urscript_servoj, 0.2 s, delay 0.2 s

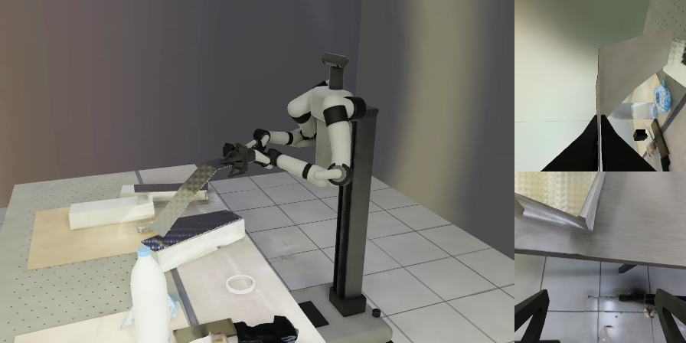R joints 34 42 17 -150 37 59 19, 429 -284 89, 73 -13 -67, 3 -98 22, 89. L joints -7 30 -43 -125 -98 68 -32, 577 159 291, 94 34 -1, -1 0 -100, 2. Torso joints 690. Base. Camera 1049 1776 868, -33 -88 -34, -94 35 0
servoj([0.5969, 0.7254, 0.2966, -2.6095, 0.6423, 1.0296, 0.3353]) # right
rq_move(2) # right
servoj([-0.1295, 0.5209, -0.7584, -2.1849, -1.7126, 1.1827, -0.5599]) # left
rq_move(251) # left
set_torso([0.690])
set_base([0.000, 0.000, 0.0000])

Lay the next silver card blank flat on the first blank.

servoj([-0.1513, 0.4512, -0.8046, -2.1411, -1.7010, 1.1176, -0.5194]) # left
rq_move(255) # left
set_base([0.000, 0.000, -0.0001])
